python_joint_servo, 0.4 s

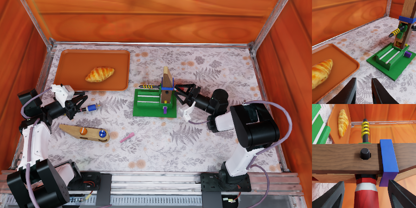R joints 13 101 27 72 -49 -91, 353 -107 158, 50 87 -4, 4 3 100, 53. L joints 25 61 33 -13 68 39, 288 269 211, 65 -72 -25, -74 -67 0, 16. Camera -146 5 957, 48 -2 -88, 0 -100 3
right.servo_j([0.221, 1.771, 0.472, 1.249, -0.851, -1.591])
right.gripper.move(0.053)
left.servo_j([0.442, 1.064, 0.581, -0.224, 1.191, 0.682])
left.gripper.move(0.016)

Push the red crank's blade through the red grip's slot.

right.servo_j([0.211, 1.793, 0.479, 1.280, -0.830, -1.601])
right.gripper.move(0.054)
